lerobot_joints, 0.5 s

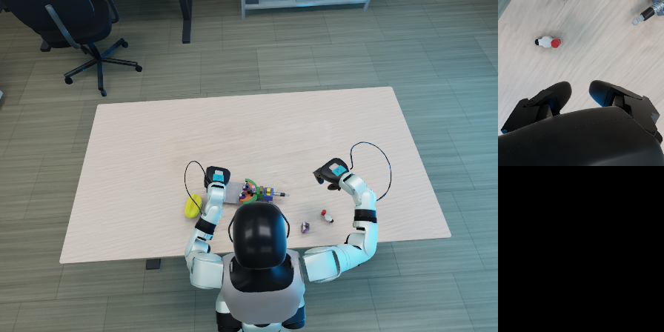R joints -29 -57 -11 13 -36 -42 34, 299 -248 173, 0 0 -100, 70 72 0, 20, tips -11 68 125, -10 95 123, -47 42 56. L joints -37 24 -18 -8 87 15 -46, 338 140 119, 6 16 -99, 94 -33 0, 11, tips 9 71 124, 9 90 127, 46 40 54. Camera -112 27 1105, 47 -1 -88, -5 -100 -2
{"right_j1.pos": -29.0, "right_j2.pos": -56.6, "right_j3.pos": -10.5, "right_j4.pos": 13.2, "right_j5.pos": -35.7, "right_j6.pos": -41.7, "right_j7.pos": 34.2, "right_grip.pos": 21, "right_thumb_x.pos": -10.6, "right_thumb_y.pos": 68.1, "right_thumb_z.pos": 125.2, "right_index_x.pos": -9.7, "right_index_y.pos": 95.4, "right_index_z.pos": 123.1, "right_middle_x.pos": -46.9, "right_middle_y.pos": 42.4, "right_middle_z.pos": 55.7, "left_j1.pos": -37.1, "left_j2.pos": 24.0, "left_j3.pos": -17.9, "left_j4.pos": -7.6, "left_j5.pos": 86.6, "left_j6.pos": 15.4, "left_j7.pos": -46.4, "left_grip.pos": 12, "left_thumb_x.pos": 8.9, "left_thumb_y.pos": 71.1, "left_thumb_z.pos": 124.1, "left_index_x.pos": 9.4, "left_index_y.pos": 90.0, "left_index_z.pos": 127.3, "left_middle_x.pos": 45.8, "left_middle_y.pos": 39.6, "left_middle_z.pos": 54.2}

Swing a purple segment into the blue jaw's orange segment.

{"right_j1.pos": -29.0, "right_j2.pos": -56.6, "right_j3.pos": -10.5, "right_j4.pos": 13.2, "right_j5.pos": -35.7, "right_j6.pos": -41.7, "right_j7.pos": 34.2, "right_grip.pos": 27, "right_thumb_x.pos": -10.5, "right_thumb_y.pos": 69.0, "right_thumb_z.pos": 125.0, "right_index_x.pos": -9.6, "right_index_y.pos": 95.3, "right_index_z.pos": 123.1, "right_middle_x.pos": -46.9, "right_middle_y.pos": 42.4, "right_middle_z.pos": 55.5, "left_j1.pos": -35.7, "left_j2.pos": 26.3, "left_j3.pos": -18.0, "left_j4.pos": -9.0, "left_j5.pos": 84.8, "left_j6.pos": 12.0, "left_j7.pos": -42.9, "left_grip.pos": 0, "left_thumb_x.pos": 8.9, "left_thumb_y.pos": 71.2, "left_thumb_z.pos": 124.1, "left_index_x.pos": 9.5, "left_index_y.pos": 90.3, "left_index_z.pos": 127.4, "left_middle_x.pos": 45.8, "left_middle_y.pos": 39.6, "left_middle_z.pos": 54.2}
